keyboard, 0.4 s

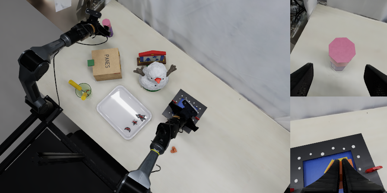R 206 1066 199, 54 68 49, 66 1 -75, 3. L -232 1127 665, 26 77 59, 91 0 -40, 70. Camera 1273, 0 97 24, 100 0 0

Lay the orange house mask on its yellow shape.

R> d1 f3 w2 x3
